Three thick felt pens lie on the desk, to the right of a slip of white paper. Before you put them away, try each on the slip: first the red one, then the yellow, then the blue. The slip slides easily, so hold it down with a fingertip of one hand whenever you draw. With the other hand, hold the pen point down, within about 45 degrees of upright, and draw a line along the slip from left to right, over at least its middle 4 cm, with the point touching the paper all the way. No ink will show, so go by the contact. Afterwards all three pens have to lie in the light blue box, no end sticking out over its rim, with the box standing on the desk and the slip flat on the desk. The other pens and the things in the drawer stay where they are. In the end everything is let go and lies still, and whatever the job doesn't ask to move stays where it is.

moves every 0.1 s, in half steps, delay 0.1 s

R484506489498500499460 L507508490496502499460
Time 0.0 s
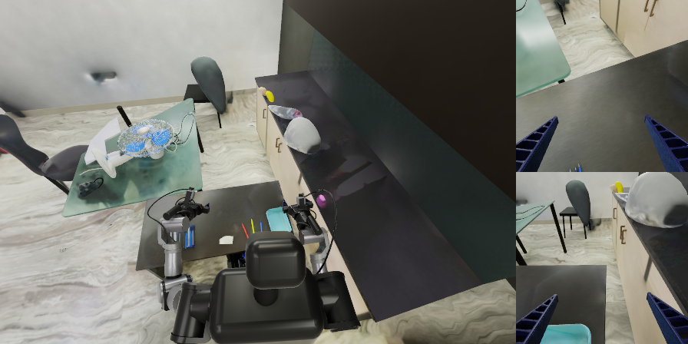C552 R549766416478528594597502522104e570760286 L418765409517558580598500479104e414749294

R469512479498498499460 L512516479493504496460
R438524462496494499460e493502473 L523530463488508492460
R424532452494494498460e489502466 L527538449484510491460
R406538442492492498467 L531546442480512490460
R401542439490494497483 L534550439479512488460
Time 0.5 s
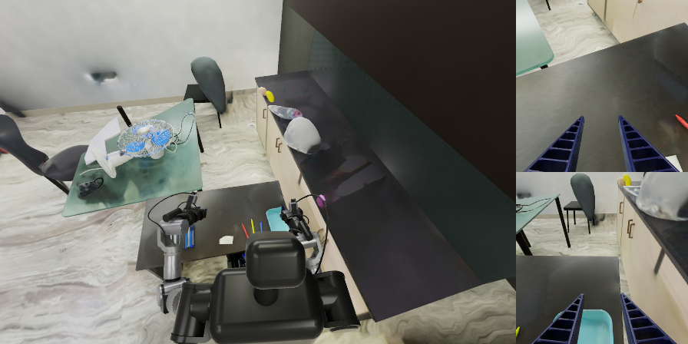C552 R535772406476532592597501525030e566761280 L424773399527565571596490473026e414749291

R399546436490492497500e465500461 L534552439479512488474
R402546435490492497500e482498468 L534556437476514489491
R404548436491490495500 L534558439475514487500
R436532461492494498500e500500492 L519536464486508492500e500500494
R479512488e522500510 L501514488e499500496
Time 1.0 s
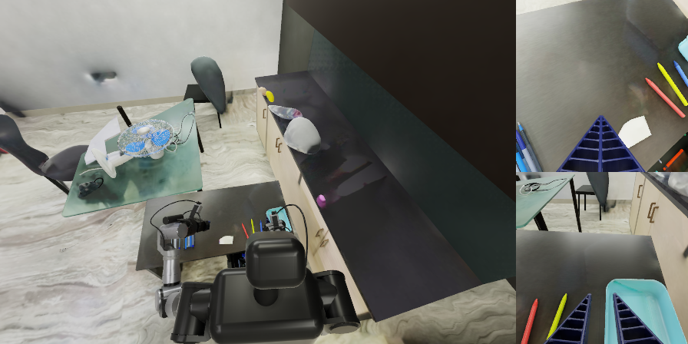C552 R512783392472539587595501530027e559761272 L432785385541573555591475466000e413750288

R461522477497496497500 L516524473489506495500
R460522474e499500498 L515524475489506495500e501500498
R439538460492494500500e495500496 L519538464484510491500
R465524476495496495500e505500505 L513524475490508493500e500500500
R439536460492492498500 L518536466483508493500
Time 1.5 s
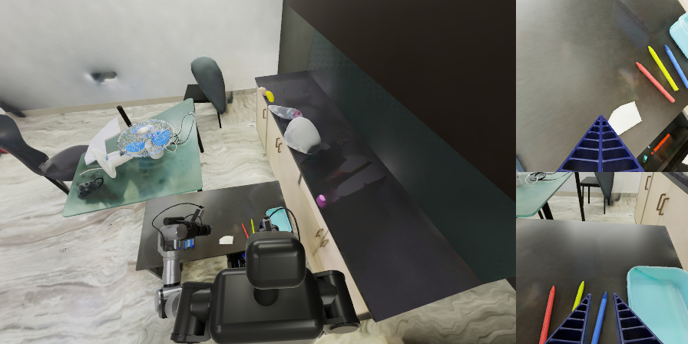C552 R503788386470543585594501533027e559761272 L436791379548575545587467463000e413750288

R463524477497496497500e500500506 L515524475489506495500e501500502
R447536466492494500500 L517532469486508492500
R444542463491492495500 L523540463480512488500
R454532471492494498500e498502514 L516532473485508494500e501498511
R469528477495496496500e511502522 L509522482489506495500
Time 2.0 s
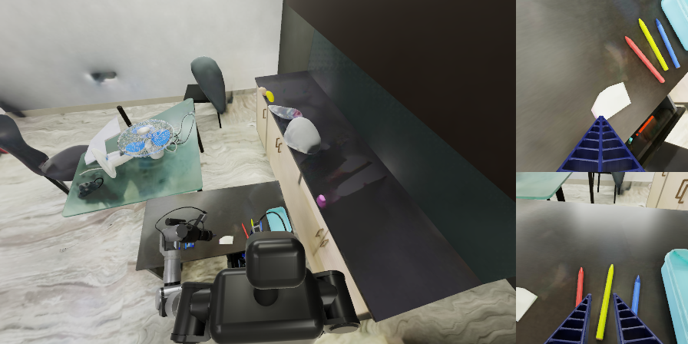C552 R491796378467549581593502537027e557761273 L441799372556577531582457462000e414750289

R467530478497496495500 L512526479488508492500
R465528478495496496500 L510524480489506495500
R477520485496496499500e513502527 L508514488493504496500
R491510493e521502529 L505506495
R499504498
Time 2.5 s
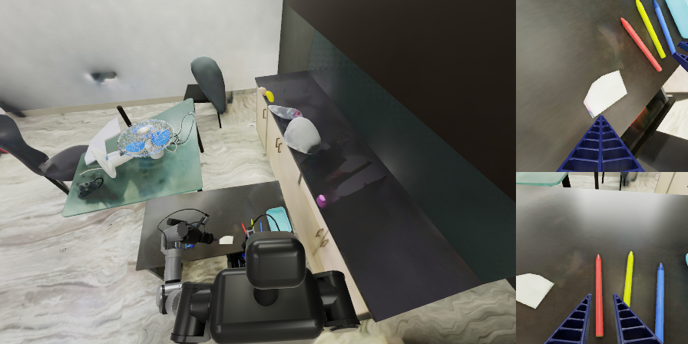C552 R486801375466551579592500540027e558761277 L443803368560576524578451462000e414750291

hold
hold
hold
R498512501 L504512499
R495524505 L507526498
R492536506e508500531 L507536498
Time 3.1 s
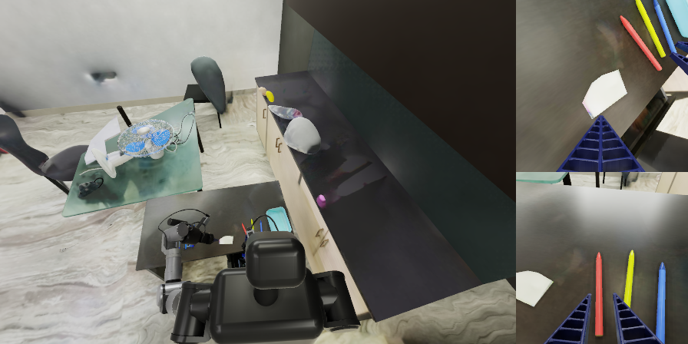C552 R485804375466551579592500540027e559761279 L444806368560576523578450461000e415750291

R492542508e510500538 L505540497
R492542506 L503536497
R493538504 L503530497
R496528501e507498527 L501520498
R499520502e516498533 L498514499
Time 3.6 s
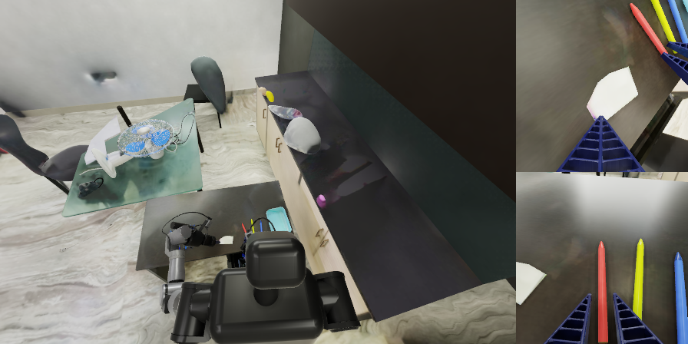C552 R483813376466551579592501539027e559761284 L445813368561576523577450461000e417751291

R499512502 L498510499
R500510500 L499508498
R501508498 L497508497
R501508496e508498515 L497508497
R503508497e508498515 L497508497
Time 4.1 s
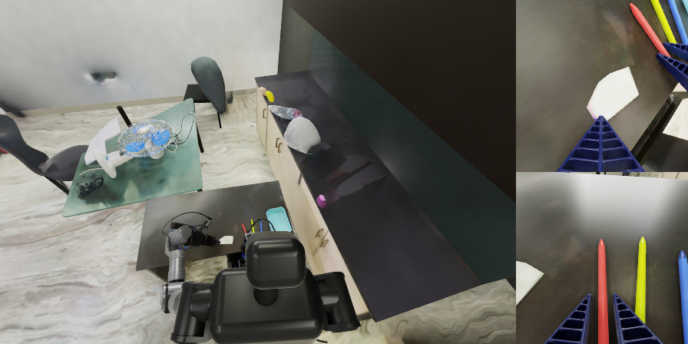C552 R483814377466550579592500540027e561761288 L445813368561576523577450461000e417751291

R503508497 L497508497
R503508497 L497508497
R503508497 L497508497
R503508497 L497508497
R503506497 L497508497
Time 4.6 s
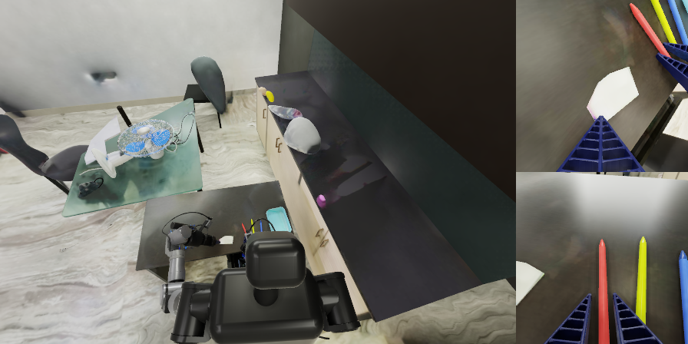C552 R483814377465550579592500540027e562760290 L445813368561576523577450461000e417751291

R503506497 L497508497
R503508497 L497508497
R503508497 L497508497
R503506497 L497508497
R503506497 L497508497
R503504497 L499504498
R503500497 L499502498
R502500499498500499474
R502500499498500499474e510498515
R502500501500500500487e508498515
R502500501500500500493
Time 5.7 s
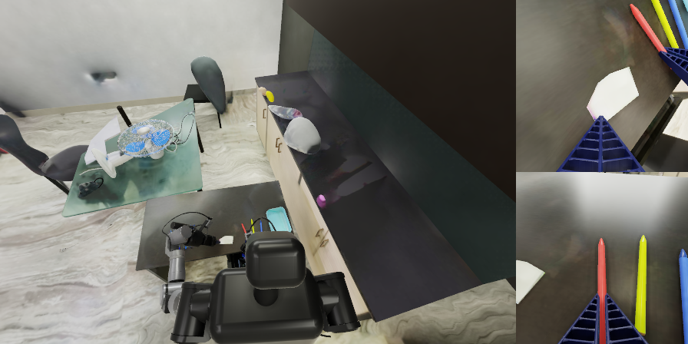C552 R483814376465551578592500540008e562760291 L445813368561576523578450461000e417751291

R502500501500500500493
R502500501500500500493
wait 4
R499482498496502501493
R497466497491504502493
R487446496476508510493
R480436497460512518493e495486561
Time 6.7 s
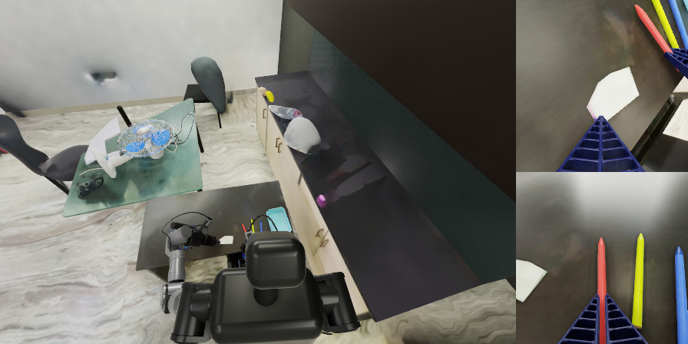C552 R484811374468560573593506537008e562759295 L445813368560576524578450461000e417751291

R472424503452514524493e485478581
R476422506450516521493
R473426507450518521493
R470432504450518523493e464464575
R476444506446518522493e473456580
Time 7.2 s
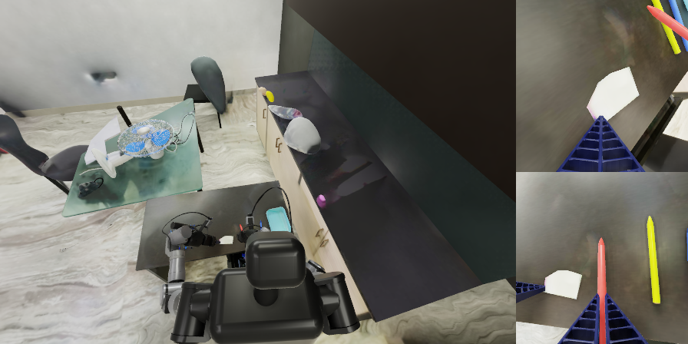C552 R477795371462582542592537511008e555753310 L445813368560576524578450461000e417751291

R480448511447516518493
R474456509447518520493
R472462505446518522493
R484480506467512514493e503466542 Le501500498
R474490495474510509493e507470535
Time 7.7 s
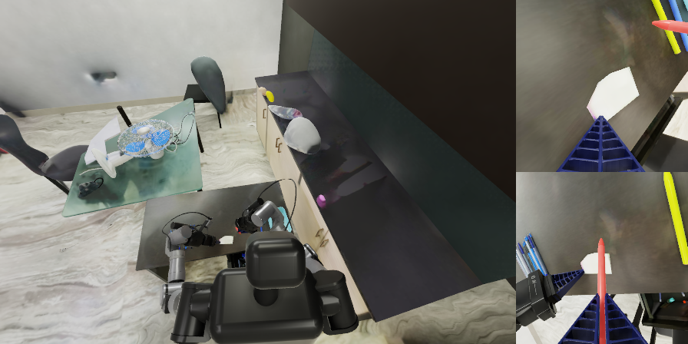C552 R472786372451587509584550479008e548744324 L445813368560576524578450461000e417751291

R462496479468510512493
R467494484477506508493e491482516 Le501500498
R458510474493504502493
R469512479e500500500 Le501500498
R480504482e509496507 Le501500498
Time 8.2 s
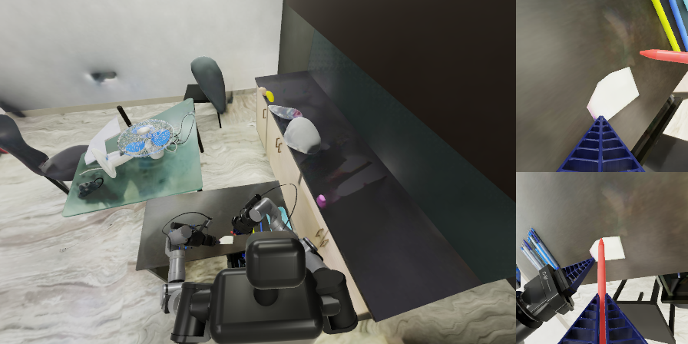C552 R463788365447585498581549467008e547740328 L445813368560576524578450461000e417751291

R468512481
R445522466
R456514471e493494502 Le500500500
R469518485e501488513
R473518494
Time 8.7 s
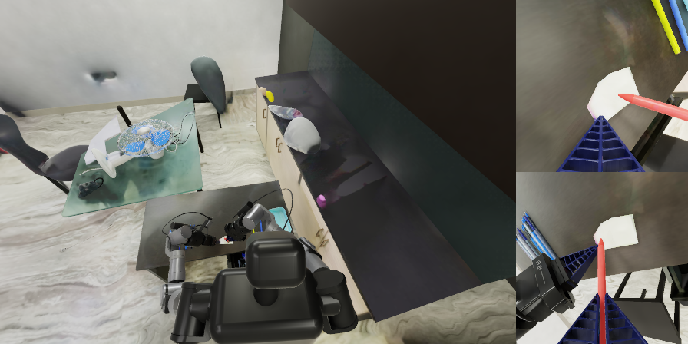C552 R456792361448585499581549467008e546740328 L445813368560576524578450461000e417751291

R480510490e496490507 Le500500500
R484504500
R489502503
R490498499
R494496500
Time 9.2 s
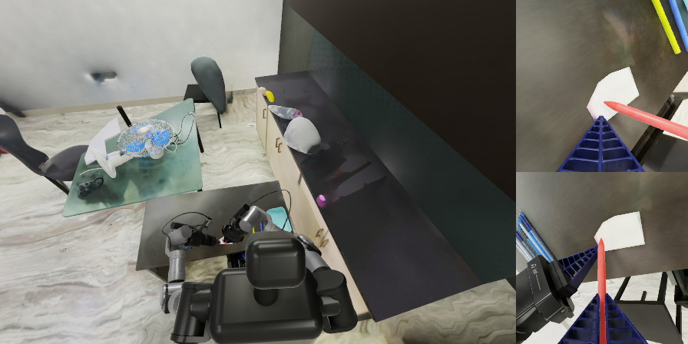C552 R453794360448585498581549467008e545738330 L445813368560576524578450461000e417751291

R494498500
R494496500
R496498499
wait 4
R500508500 L499504498
R500516500 L499506498
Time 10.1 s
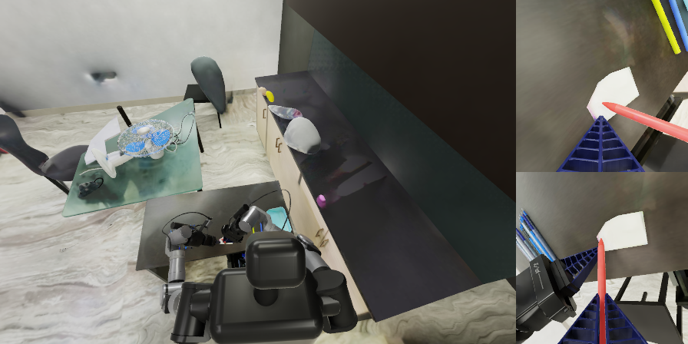C552 R452794360447585499581550468008e545737330 L445813368560576524578450461000e417751291

R502518499 L499506498
R502514499e516486517 L499504498
R508508500e525482522 L499504498
R525508507 L499506498
R536506504 L499506498
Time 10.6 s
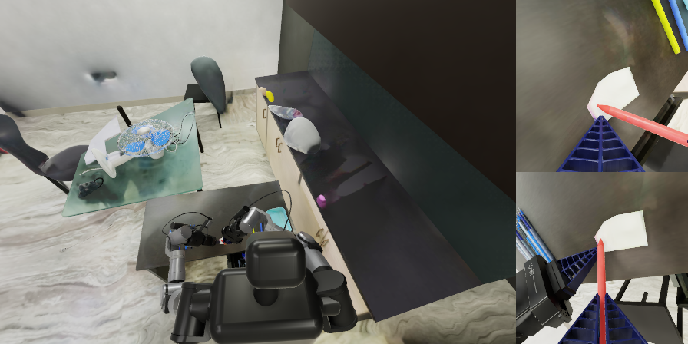C552 R453796360447585499581550469008e549736332 L445813368560576524578451461000e417751291

R543506502 L499504498
R551506502e553496511 L499504498
R555506503e557494510 L499504498
R550506506 L499506498
R541506501 L499506498
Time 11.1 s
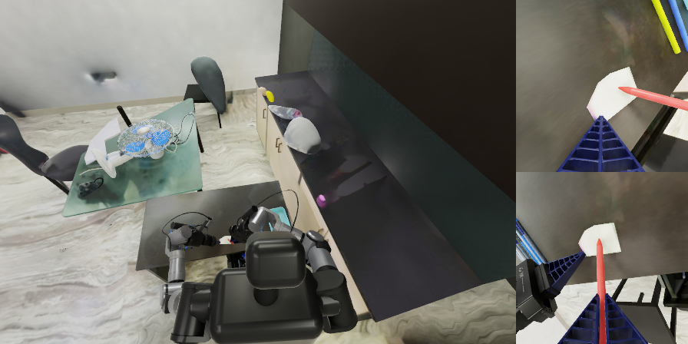C552 R464796360447585499580550468008e558736333 L445813368560576524578451461000e417751291

R529506500 L499504498
R523506500 L499504498
R516494500 L499502498
R516484500 L498500499
R508486502e512488510
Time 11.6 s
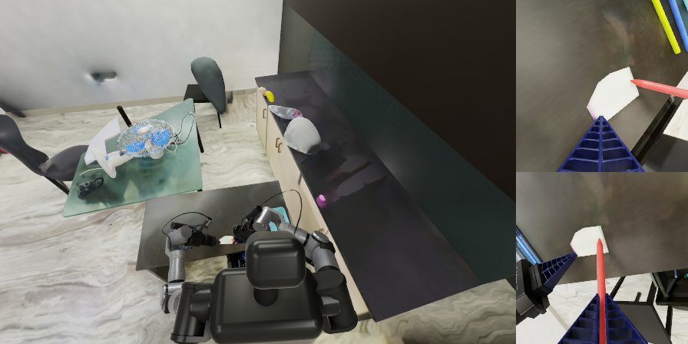C552 R468795360448585499581549468008e562736333 L445813368560576524578450461000e417751291

R503492505e508490508
R503500503
R504502501
hold
hold
hold
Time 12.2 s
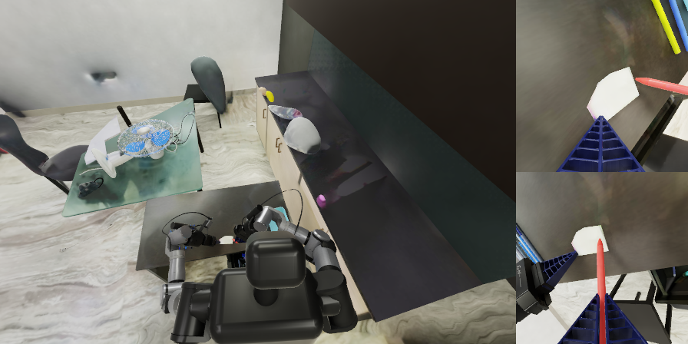C552 R468795360447585499581550468008e564734335 L445813368560576524578450461000e417751291

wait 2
R510488503507496496493
R519476505517492490493
R547460519530488483493
R569452528538484477493
R598456544543482473493
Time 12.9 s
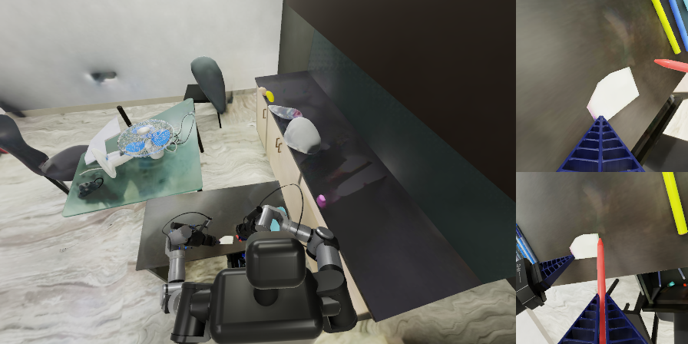C552 R478788364457590512588544483008e570730336 L445813368560576524578450461000e417751291

R613464550543482473493
R623482557543484473493
R621490557541484474493
R624506556536484475493e575492471
R622514559534484476493e575498461
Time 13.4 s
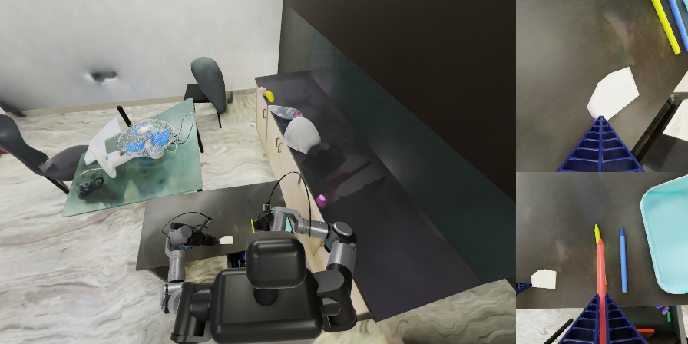C552 R509783380475588541597523510008e587722336 L445813368560576524578450461000e417751291

R610522552531488480493
R600526549530490481493
R580530533523490484493
R565530527518492486493
R541522516511494491493
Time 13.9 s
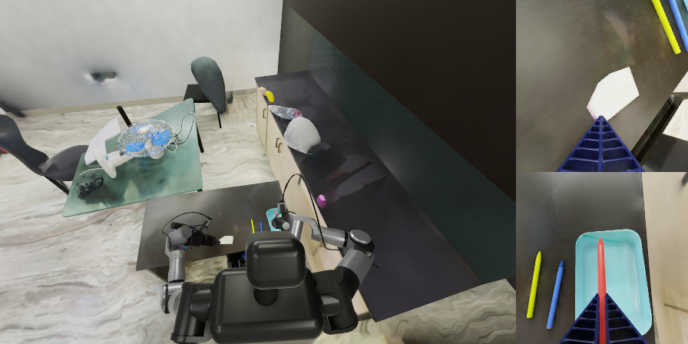C552 R532789392483578560597504523008e601721327 L445813368560576524578450461000e417751291

R530518511506498493493
R512506508
R506504502
hold
hold
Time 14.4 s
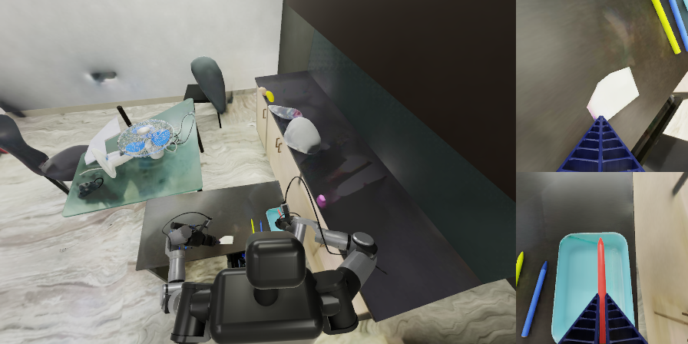C552 R536791393484577562597501524008e603722325 L445813368560576524578450461000e417751291

R502518501
R502534499
R501552496
R501558498
R501554496
R501544496
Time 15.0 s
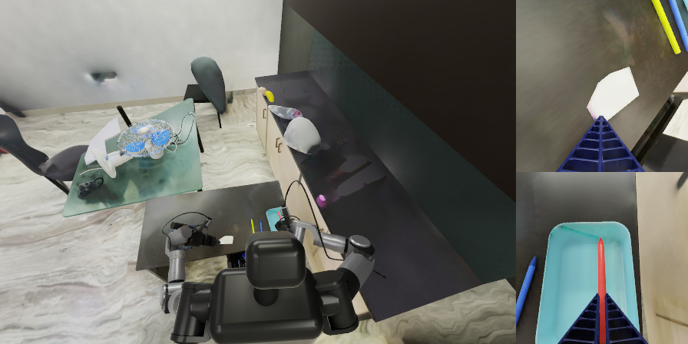C552 R536802393485577562597500524008e602726323 L445813368560576524578450461000e417751291

R498526499
R498516499
R498506499500502500514
R499504498500502500514
R498502499500500500511
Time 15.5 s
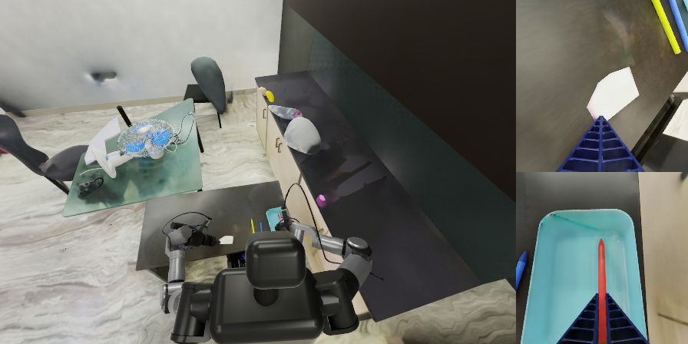C552 R536806393485577562597500523019e601728322 L445813368560576524578450461000e417751291

hold
hold
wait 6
R496480499500500500506
R494462498500500500506
R471438494510502503500
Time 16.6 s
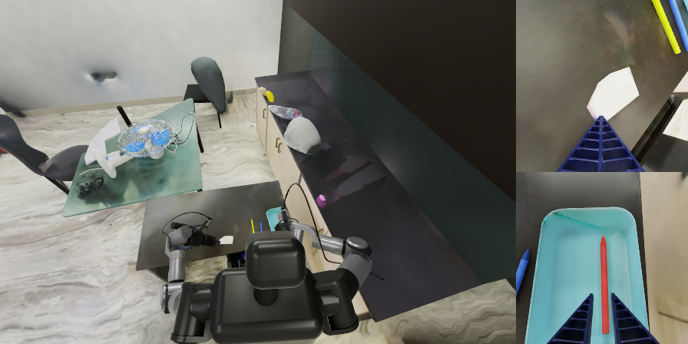C552 R535803392485577562597500524025e599730323 L445813368560576524578450461000e417751291

R449428488520504503500
R413448471521502506500
R396472463521504506500
R390504456519502505500e411580483
R394520458517502505500e404578471
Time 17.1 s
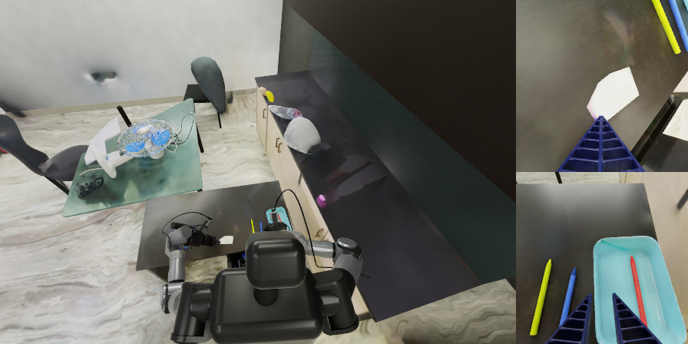C552 R514792387484562576598500520026e588737323 L445813368560576524578450461000e417751291

R413542461514504502500
R422546468514504502500
R444548476510504501500
R457544482508504500500
R477532492506504500500
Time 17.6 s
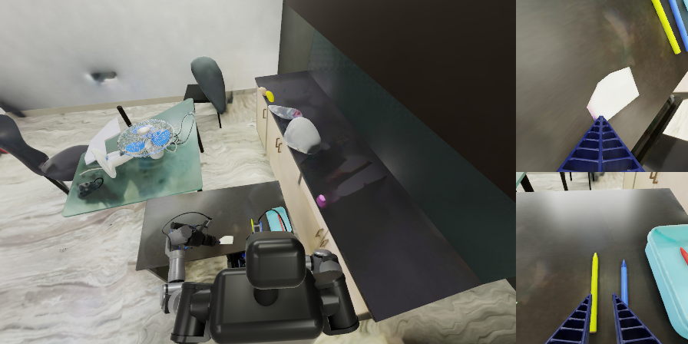C552 R495801380485553584599500517026e570750317 L445813368560576524578450461000e417751291

R486524492
R498512499
R499504498
hold
hold
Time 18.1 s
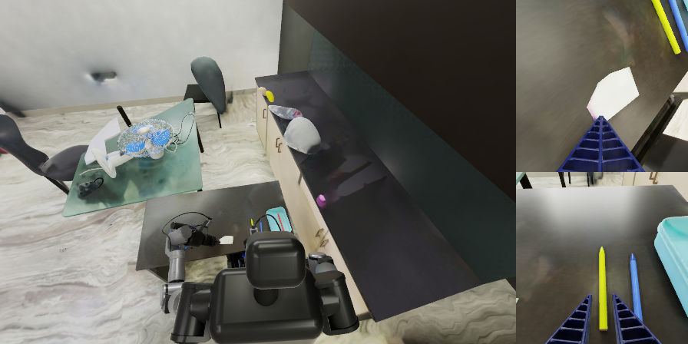C552 R493804379486552584599500517026e565751315 L445813368560576524578450461000e417751291

R500512506
R499524512
R500532515
R500532516
R501528513
R502524509
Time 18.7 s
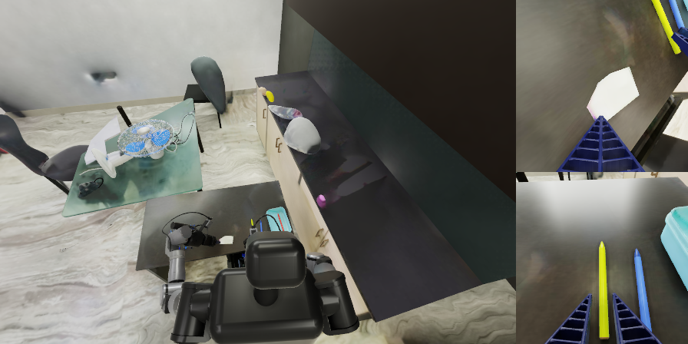C552 R493812382486552584599500516026e564752315 L445813368560576524578450461000e417751291

R501516504
R501510502
R500504500502500501475
R500502500500500500475
R501502498500500500487
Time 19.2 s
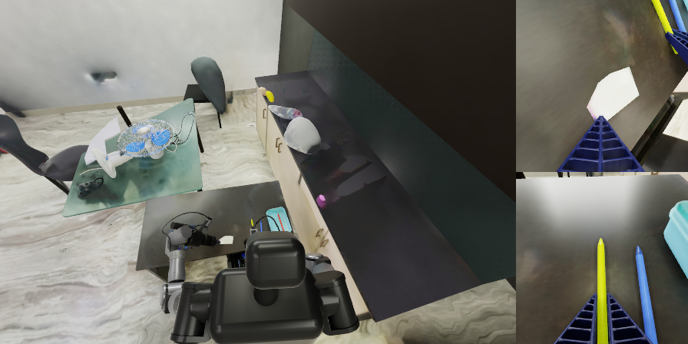C552 R493814383486551585599500517008e563752314 L445813368560576524578450461000e417751291

R501502498500500500493
R501502498500500500493
R500502500500500500493
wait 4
R499488498491502504493
R497472495483502508493
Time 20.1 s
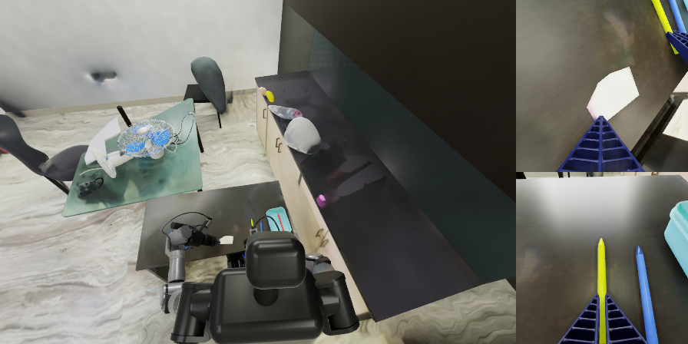C552 R493814382486554583599501516008e563751315 L445813368560576524578450461000e417751291

R484448491475504514493
R474430490468506518493
R452422478462508523493
R444426472462510525493
R426438459459508526493
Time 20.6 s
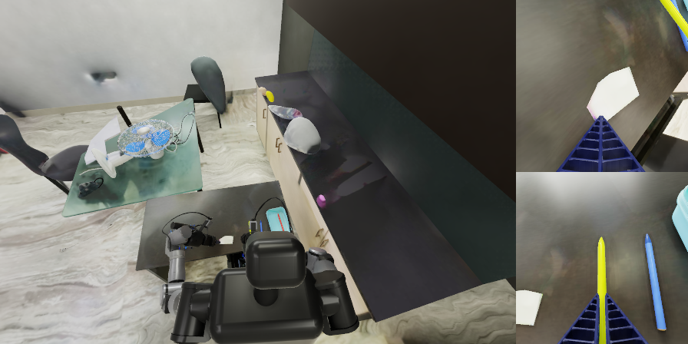C552 R485801374480575563598520507008e561748320 L445813368560576524578450461000e417751291

R426448459460508524493
R423458457458508524493e450474530
R423468457459508522493e453468533
R426476469459508520493
R423484470459508522493
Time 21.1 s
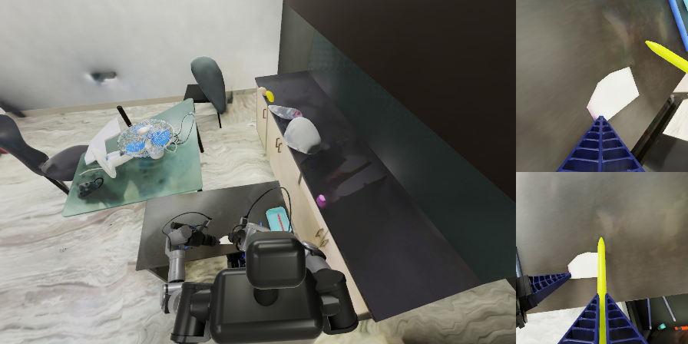C552 R464793361466589530591539489008e551743325 L445813368560576524578450461000e417751291

R438494485461508520493
R469498498480504511493e497474526 Le500500500
R476498506481506509493e503470532
R486498504488502505493e501476525 Le500500500
R485500510488502507493
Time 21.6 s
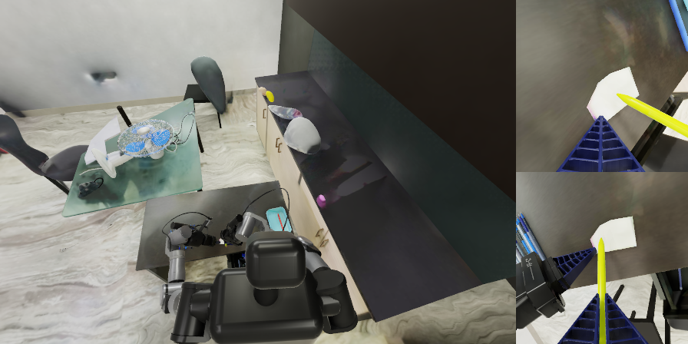C552 R454793357456589510585545474008e545739329 L445813368560576524578450461000e417751291

R483502510483502510493
R486500513485504508493
R490498512492504506493e506474524
R496498507e510476524
R507502512
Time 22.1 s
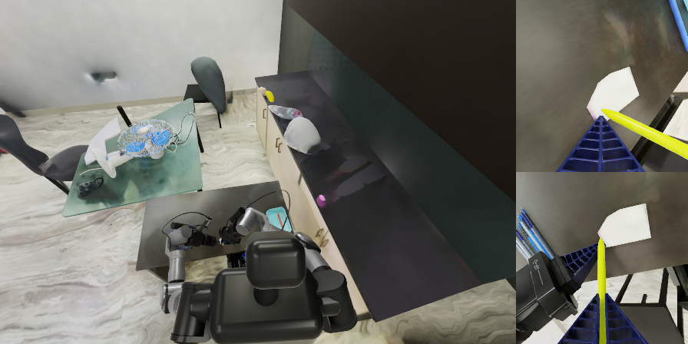C552 R451794359450587502582547468008e544736331 L445813368560576524578450461000e417751291

R501498504
R499496504
R499496504
R499496504
R499496502
hold
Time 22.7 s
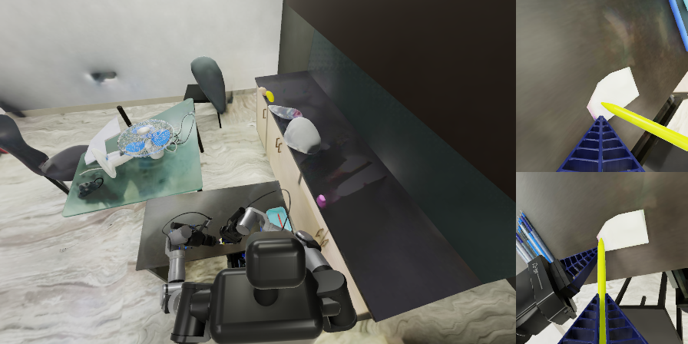C552 R451794359451587502582547468008e545735332 L445813368560576524578450461000e417751291

hold
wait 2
R504510501 L499504498
R504518499 L499506498
R505520497 L499506498
R502516499e506484514 L499504498
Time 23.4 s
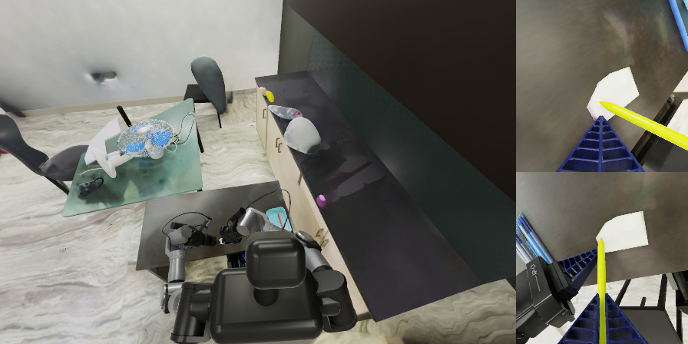C552 R451796359451587503582548468008e546735333 L445813368560576524578451461000e417751291

R508510500e515480519 L499504498
R520508503 L499506498
R533506501 L499506498
R542506499 L499504498
R548506499e545496509 L499504498
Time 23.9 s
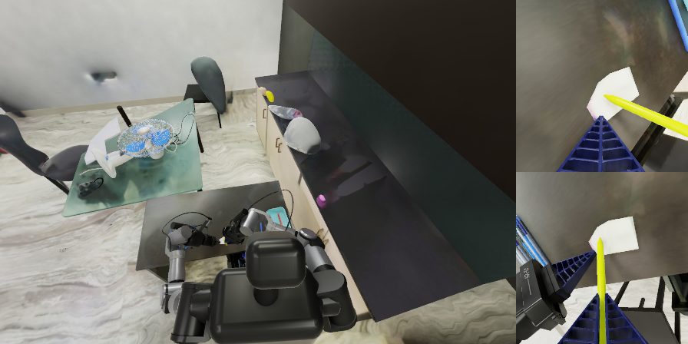C552 R457797360450587503582548468008e552733335 L445813368560576524578451461000e417751291

R549504497e547494509 L499504498
R544506500 L499504498
R536504498 L499506498
R526504497 L499506498
R519504497 L499504498
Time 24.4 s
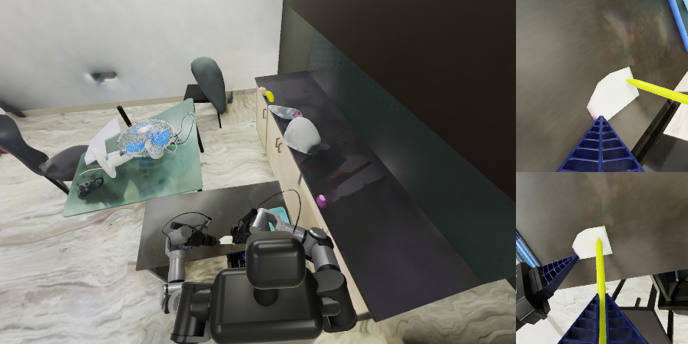C552 R466797360450587503582548468008e561733336 L445813368560576524578451461000e417751291

R511494497 L499502498
R509484498 L498500499
R502486499
R500492500
hold
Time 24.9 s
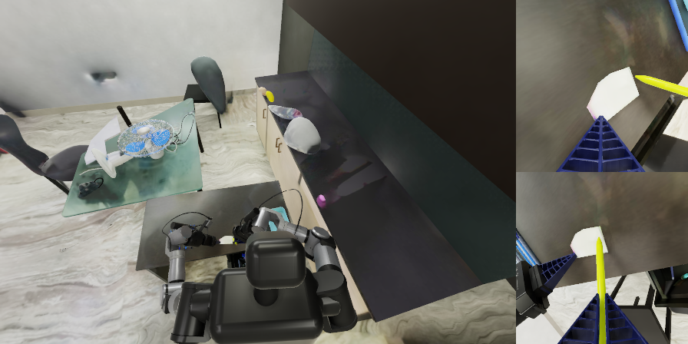C552 R468795360451587503582548468008e564732336 L445813368560576524578450461000e417751291

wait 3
R508490502508496494493
R517478505515494490493
R540466513530488483493
R564462522537484479493
R590464536544482477493
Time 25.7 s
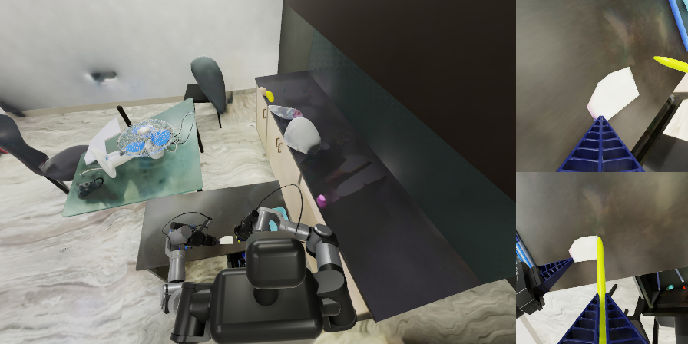C552 R476789363460590516589542482008e569728338 L445813368560576524578450461000e417751291

R607470547547482474493
R618486552545482473493
R618496554542482475493e578488480
R622512555538484475493e582500467
R618522552535486479493
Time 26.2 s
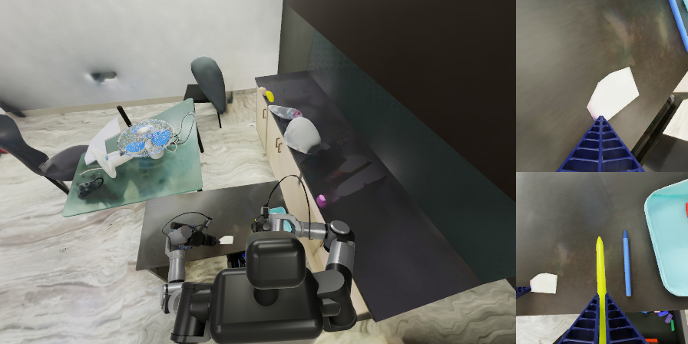C552 R506785378476584548597522510008e586721336 L445813368560576524578450461000e417751291

R609530549533488480493
R597536540530488481493
R575536529523490486493
R564536522518492486493
R541526518513494491493
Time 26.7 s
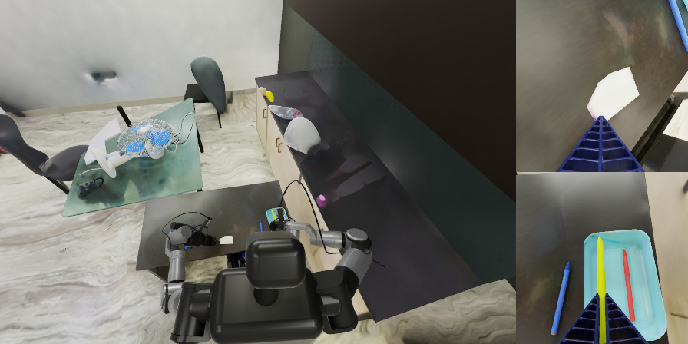C552 R528791390482572567597504523008e600721328 L445813368560576524578450461000e417751291

R529522508506498493493
R512510503e506512487
R507508498e503510490
hold
hold
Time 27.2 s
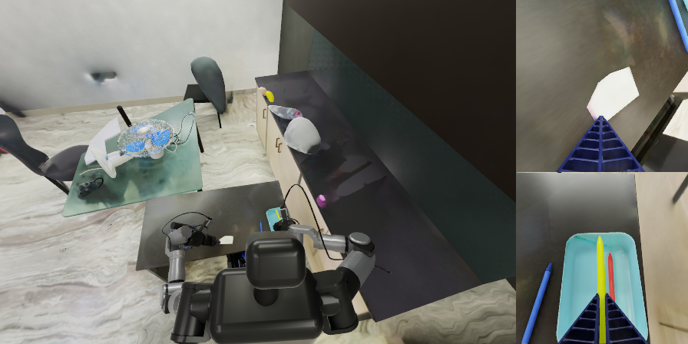C552 R533794391483571569597500524008e602723325 L445813368560576524578450461000e417751291

hold
R498518499
R498534499
R499554496
R500562494
R502556494
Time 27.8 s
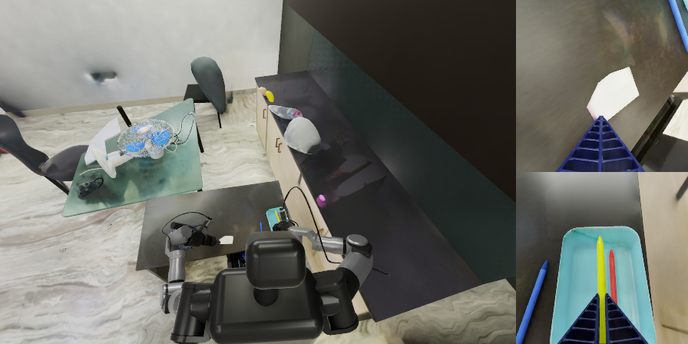C552 R532802392483570569597500524008e601726324 L445813368560576524578450461000e417751291

R503544497
R501528498
R501520496
R499510498498500499514
R499504498498500499514
